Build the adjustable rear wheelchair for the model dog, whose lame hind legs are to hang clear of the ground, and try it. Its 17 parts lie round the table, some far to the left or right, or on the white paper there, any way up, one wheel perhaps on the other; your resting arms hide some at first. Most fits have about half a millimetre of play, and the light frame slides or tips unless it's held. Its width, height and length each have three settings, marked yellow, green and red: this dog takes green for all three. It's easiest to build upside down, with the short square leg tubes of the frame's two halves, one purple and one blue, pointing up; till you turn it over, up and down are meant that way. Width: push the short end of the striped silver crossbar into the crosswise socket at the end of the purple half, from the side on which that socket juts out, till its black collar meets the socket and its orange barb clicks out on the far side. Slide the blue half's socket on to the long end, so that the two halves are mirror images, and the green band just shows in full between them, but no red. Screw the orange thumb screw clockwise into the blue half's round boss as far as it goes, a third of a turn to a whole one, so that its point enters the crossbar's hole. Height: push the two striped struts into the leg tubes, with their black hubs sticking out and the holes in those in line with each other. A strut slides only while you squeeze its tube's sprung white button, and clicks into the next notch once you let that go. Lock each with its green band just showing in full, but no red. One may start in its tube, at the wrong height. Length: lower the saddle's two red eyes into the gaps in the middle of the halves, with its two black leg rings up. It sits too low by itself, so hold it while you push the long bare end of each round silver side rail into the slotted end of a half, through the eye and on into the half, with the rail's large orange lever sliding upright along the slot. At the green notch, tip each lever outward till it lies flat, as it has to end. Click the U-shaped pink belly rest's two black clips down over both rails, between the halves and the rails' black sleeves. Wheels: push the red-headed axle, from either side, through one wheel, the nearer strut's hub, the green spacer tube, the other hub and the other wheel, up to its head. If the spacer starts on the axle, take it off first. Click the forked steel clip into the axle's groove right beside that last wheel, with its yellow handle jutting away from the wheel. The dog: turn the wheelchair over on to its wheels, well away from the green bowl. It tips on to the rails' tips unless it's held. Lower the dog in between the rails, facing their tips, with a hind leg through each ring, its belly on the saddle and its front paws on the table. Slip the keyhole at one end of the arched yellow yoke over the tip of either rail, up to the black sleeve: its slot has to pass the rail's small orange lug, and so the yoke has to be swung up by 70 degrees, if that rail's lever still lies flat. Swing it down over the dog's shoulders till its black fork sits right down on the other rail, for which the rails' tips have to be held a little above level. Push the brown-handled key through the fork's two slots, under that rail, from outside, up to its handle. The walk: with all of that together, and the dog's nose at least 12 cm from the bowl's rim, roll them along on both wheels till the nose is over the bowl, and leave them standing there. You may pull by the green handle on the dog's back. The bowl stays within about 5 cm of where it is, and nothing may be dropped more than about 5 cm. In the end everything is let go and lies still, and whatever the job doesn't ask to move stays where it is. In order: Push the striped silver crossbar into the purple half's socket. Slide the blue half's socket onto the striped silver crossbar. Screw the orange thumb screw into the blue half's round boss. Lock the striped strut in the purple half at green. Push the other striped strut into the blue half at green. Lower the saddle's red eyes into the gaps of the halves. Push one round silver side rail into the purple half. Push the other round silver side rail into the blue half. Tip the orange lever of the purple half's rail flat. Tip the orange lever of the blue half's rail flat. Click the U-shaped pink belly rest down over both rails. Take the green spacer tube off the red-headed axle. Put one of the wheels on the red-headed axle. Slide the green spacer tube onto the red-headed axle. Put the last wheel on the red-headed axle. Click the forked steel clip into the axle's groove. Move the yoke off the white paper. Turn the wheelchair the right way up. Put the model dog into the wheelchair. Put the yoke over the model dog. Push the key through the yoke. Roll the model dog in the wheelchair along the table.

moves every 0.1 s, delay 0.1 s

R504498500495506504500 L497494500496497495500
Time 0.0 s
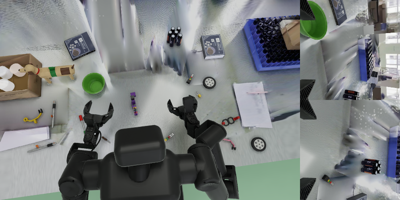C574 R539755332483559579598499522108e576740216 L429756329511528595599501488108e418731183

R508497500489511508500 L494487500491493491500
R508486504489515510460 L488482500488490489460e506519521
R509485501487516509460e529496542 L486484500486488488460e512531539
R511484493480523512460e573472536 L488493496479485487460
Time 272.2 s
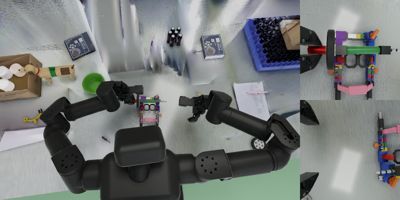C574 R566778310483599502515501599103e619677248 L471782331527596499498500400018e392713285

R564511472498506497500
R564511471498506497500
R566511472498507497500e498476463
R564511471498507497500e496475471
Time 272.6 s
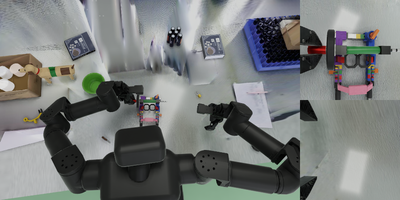C574 R587782301485599501521502598104e620672231 L471782331527596499498500400018e392713285

R567510472498506496500
R566510472499506496500
R566510472499506496500
R566510472499506496500
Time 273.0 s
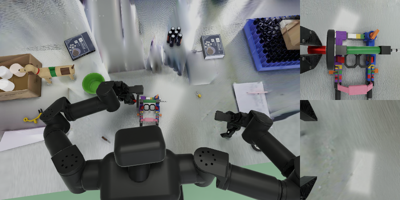C574 R612786291490600501528502596104e618666223 L471782331527596499498500400018e392713285

R566510473499506496500e498490499
R564510472499506497500e500492504
R564509472498506497500
R560509474498506497500
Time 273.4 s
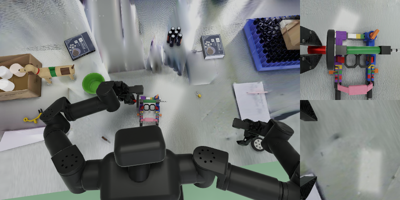C574 R641790279494600501535501594104e618664223 L471782331527596499498500400018e392713285

R556509477499505497500
R551508478500504497500
R548507480500504497500
R546507482500504497500e504511520
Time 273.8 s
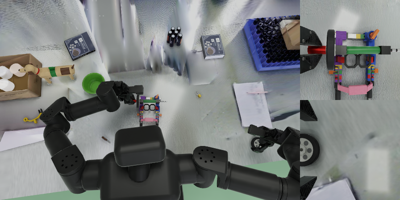C574 R658793271497600501540500592104e619667226 L471782331527596499498500400018e392713285

R546507483500504497500e504515524
R528505485498502498500
R511501492
hold
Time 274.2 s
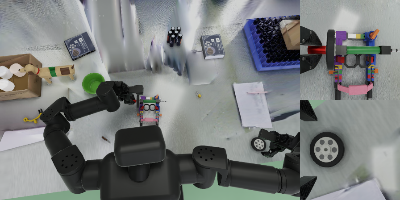C574 R669795267500600501543499590104e620671232 L471782331527596499498500400018e392713285

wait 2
R498510500
R495521500500501501500
R493525499
R496523498
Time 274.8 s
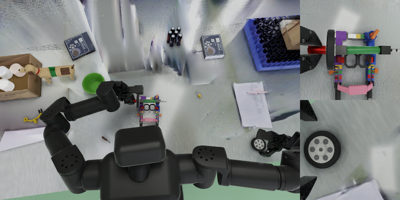C574 R668802267499600501543499590104e620675236 L471782331527596499498500400018e392713285

R498520498
R499518499
R500512499
R501507498
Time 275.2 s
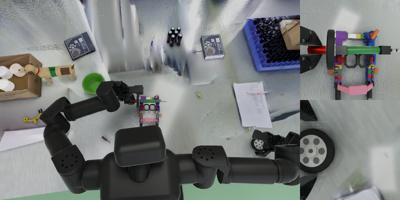C574 R667808267499600501543500590104e620679239 L471782331527596499498500400018e392713285

R501502499500500500460
R501501499500500500460
R501500500500500500460
R501500500500500500460
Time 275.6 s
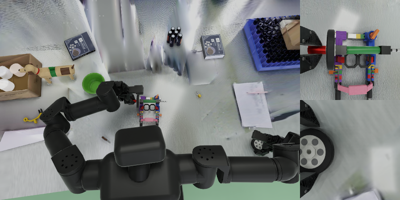C574 R667809267499600501543500590088e620680240 L471782331527596499498500400018e392713285

R500500500500500500460
R500500500500500500460
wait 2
R501490499
R501479499
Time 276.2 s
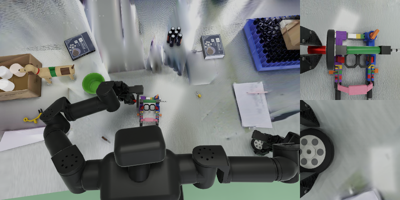C574 R666808266498600500543501590088e620678238 L471782331527596499498500400018e392713285

R503468502
R501464505
R501477505
R502492505
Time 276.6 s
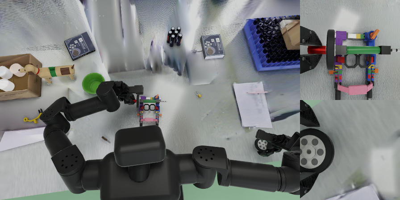C574 R667796266498600500543500590088e620672232 L471782331527596499498500400018e392713285

R500499502
hold
hold
R502499501
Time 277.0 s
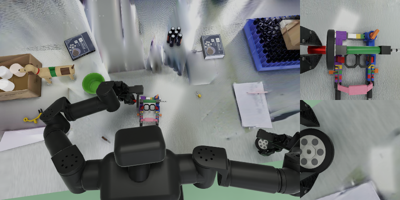C574 R667796267498600501543500590088e620671231 L471782331527596499498500400018e392713285

R502499501
hold
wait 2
R482498509500499505490
R464497518500498511490
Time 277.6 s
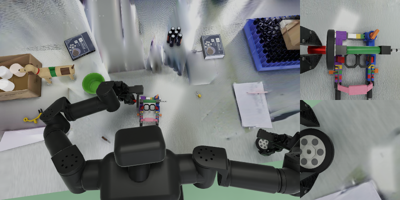C574 R665796267496600500543502590088e620671232 L471782331527596499498500400018e392713285

R453496525502498514490
R451496525501498515490
R445496526501498517490
R442496529501498518490
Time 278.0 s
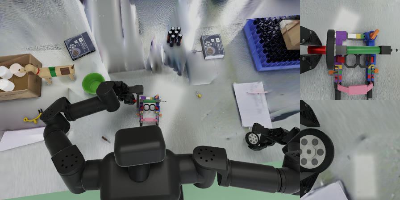C574 R642794278471596500539512591088e620673234 L471782331527596499498500400018e392713285

R438496528501497518490
R436496530502497519490
R435495529502497520490
R436496527501497519490
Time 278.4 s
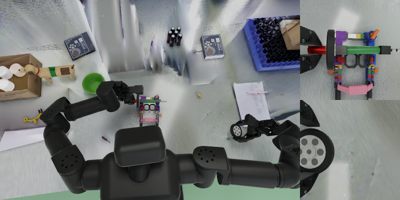C574 R619792289448586501533519593088e620677239 L471782331527596499498500400018e392713285

R436496527501498519490
R434496528501498520490
R434496527501497520490
R435496525501497519490
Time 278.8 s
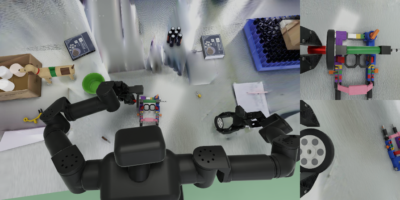C574 R589789303424565501523525594088e618685250 L471782331527596499498500400018e392713285

R435497524501498519490
R435497524501498520490
R436497524501498520490e485537521
R436497524501498519490e482540518
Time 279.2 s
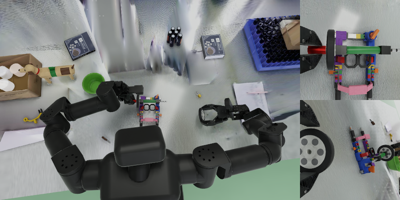C574 R566786313410544500513527595088e614696259 L471782331527596499498500400018e392713285

R438496525501500519490
R440497524501499518490
R445496523502499517490
R448496521502500516490
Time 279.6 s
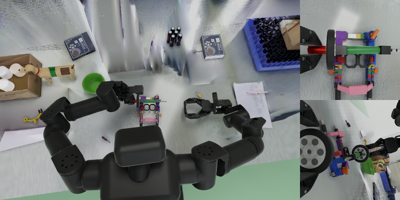C574 R542784324402519500506527596088e604711267 L471782331527596499498500400018e392713285

R452496520502500515490
R454495520501500515490
R473498512501500509490
R491501502
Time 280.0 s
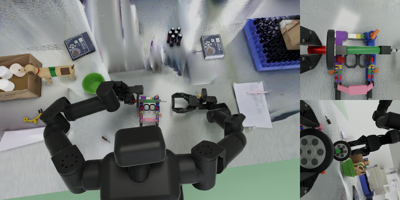C574 R525782331400500500500526597088e593722272 L471782331527596499498500400018e392713285

R502501500e502502495
hold
hold
hold
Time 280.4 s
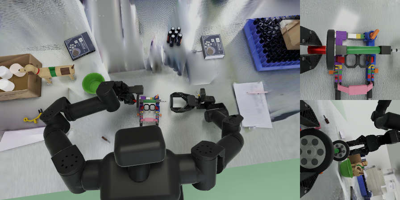C574 R526782331400500500500525597088e592723272 L471782331527596499498500400018e392713285

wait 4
R497500501
R494499501
R493499501500501500490
R493498501
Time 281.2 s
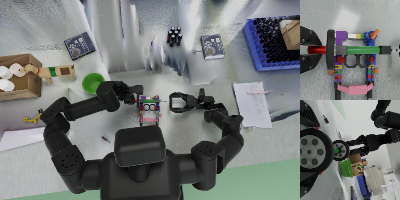C574 R524782331400500502501526597088e592723272 L471782331527596499498500400018e392713285

R494498500
R497498501
hold
hold
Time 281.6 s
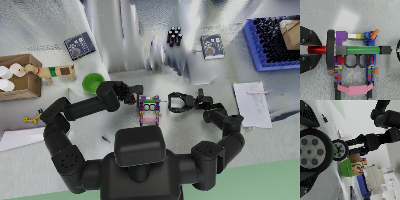C574 R522781331400500502502526597088e592723272 L471782331527596499498500400018e392713285

hold
R500499501500500501490
hold
R496499500
R493500499
R492500499
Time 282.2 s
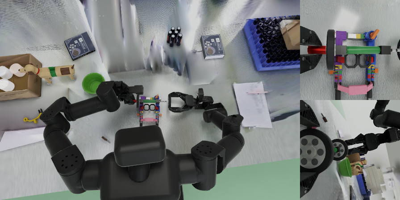C574 R522781332400500502502526597088e592723272 L471782331527596499498500400018e392713285

R492500499
R491500500
R491499500
R493499500
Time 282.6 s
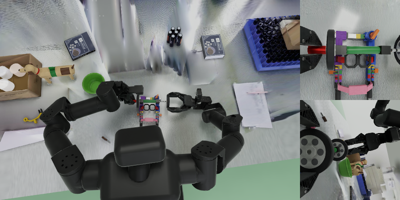C574 R519781331400499502502526597088e592723272 L471782331527596499498500400018e392713285

R497499500
R498500500
R498500500
R498499500
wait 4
R492500501500500501490
R486500501
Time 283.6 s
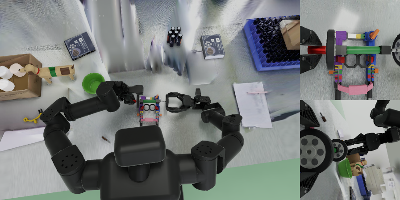C574 R518781331400499502502526596088e592723273 L471782331527596499498500400018e392713285

R488500500
R490499500500500501490
R490500500
R489500500
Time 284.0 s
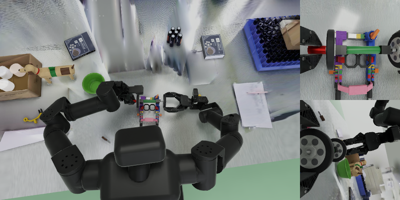C574 R513781332400498502501526596088e590724273 L471782331527596499499500400018e392713285

R491500500500500501490
R494500500
R495500500
R495500500
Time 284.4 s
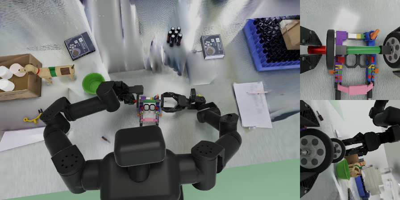C574 R511781332400497502501526596088e590725274 L471782331527596499499500400018e392713285

R493500500
R493500500
R495500500
R498500500
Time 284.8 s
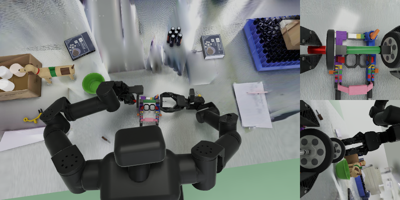C574 R510781332400497502501526596088e589725274 L471782331527596499499500400018e392713285

R498500500
R498500500
R498500500
R498500500
R498500500
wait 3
R499500500500500500514
R499500500500500500512
R499500500500500501510
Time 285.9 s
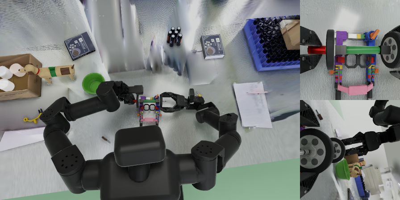C574 R509781332400497502501526597094e589725274 L471782331527596499499500400018e392713285

R501500500500500500505
R502501500
R503501499
R503501499
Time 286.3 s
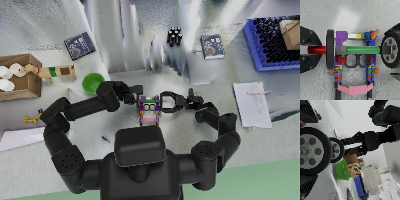C574 R508781332400496502501526597099e589725274 L471782331527596499498500400018e392713285

R503501499
R504501500
R504501500
R513501500
R523501500
R533500501
R537498499
R539497500
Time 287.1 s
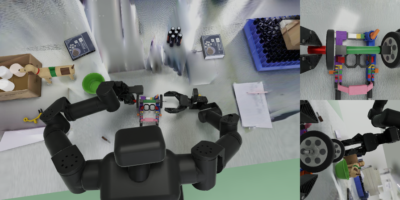C574 R518780331400496501500526597099e591724273 L471782331527596499498500400018e392713285

R540497500
R532500501507501495500
R523504503513502491500
R518504504516502490500
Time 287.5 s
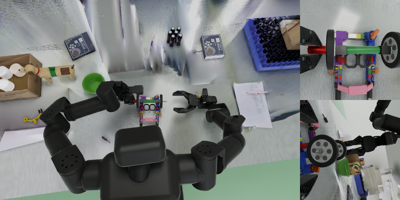C574 R530780332400504503503513599099e594722272 L471782331527596499498500400018e392713285

R519504504518501489500
R521504505521500487460
R524504506522500485460
R527503508526499483460
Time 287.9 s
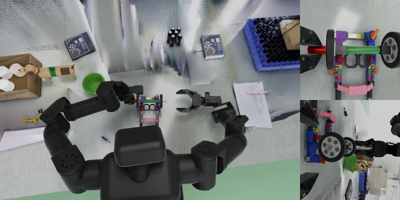C574 R535781334402519506503486599076e595720272 L471782331527596499498500400018e392713285

R530501510529497481460e506492502
R530499511531494480469e506488505
R530495515533494480479
R529497512531490479490
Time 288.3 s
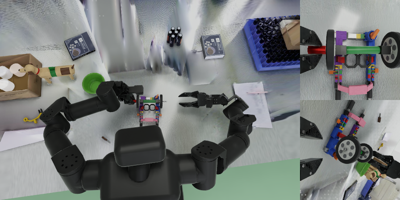C574 R545783336409541511486448584034e598715273 L471782331527596499498500400018e392713285

R529497509533486477500
R533498510535482474500e527466488
R538501512537479470500e529464481
R542501514538476468500e527465480
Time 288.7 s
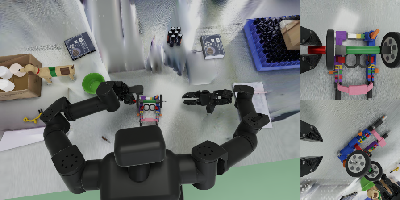C574 R552785337421560512456431558031e605706272 L471782331527596499498500400018e392713285

R542501514537473467500e524467480
R539499515532472469500e518472485
R532498512526473472500
R526498510519476476500
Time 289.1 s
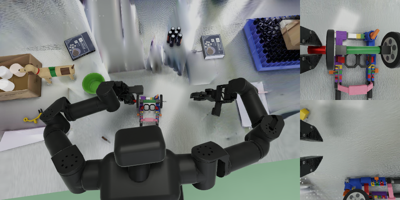C574 R567788341447583518416446504031e611696267 L471782331527596499498500400018e392713285

R524501506515477478500
R522501507512479480500
R519502504509481482500
R517501503506483485500
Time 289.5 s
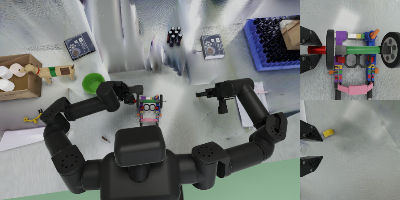C574 R576789344468592520409475468031e613692266 L471782331527596499498500400018e392713285

R516501502504485486500
R517501504505486486500
R515502504505486486500
R510501501502492492500
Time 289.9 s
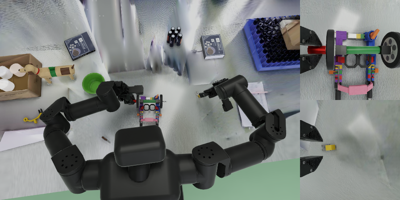C574 R583790346483596522415497447031e613692267 L471782331527596499498500400018e392713285

R504500499
R504500500
R503500500
R503500500
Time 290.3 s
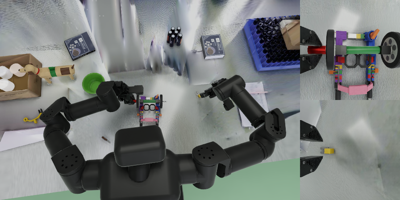C574 R583790345484596521416498445031e612692268 L471782331527596499498500400018e392713285

R503500500
R504500500
R504500500
R503500500
R503500500
R503500500
R503500500
R503500500
R502511500500501498500
R500522501500501497500
R496527499499500498500
R497525500499500498500
R498521501
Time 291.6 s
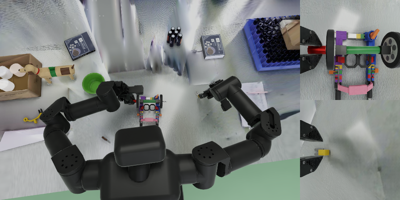C574 R583799347488597521416501446031e610696270 L471782331527596499498500400018e392713285

R497519502
R499513501
R499508499
R500504499499500500469
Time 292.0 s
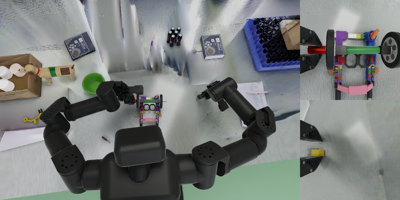C574 R582803347488597521416501446027e608698271 L471782331527596499498500400018e392713285

R500502499499500500469
R500501500500500500479
R500501500500500500487
R500501500500500500487
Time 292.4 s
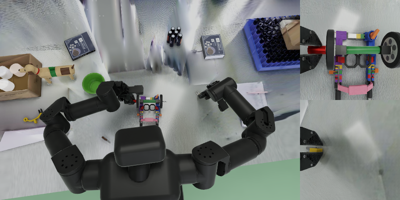C574 R582804347488597520416501446014e608698271 L471782331527596499498500400018e392713285

R500501500500500500487
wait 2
R500490499
R500480499
R502468501
R503463501
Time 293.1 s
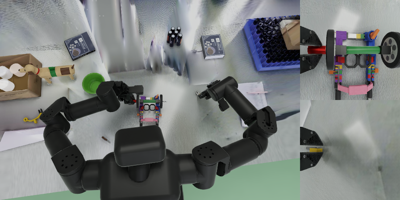C574 R582798346488597519416500446014e609696271 L471782331527596499498500400018e392713285

R502476502
R502490503
R501498500
hold
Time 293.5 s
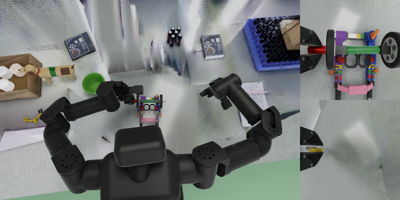C574 R582791346488597520416501446014e611693270 L471782331527596499498500400018e392713285

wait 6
R497494500499506505490
R494488499498513510490
R495487499496517511490
R492488496495518512490
R485487495493520516490
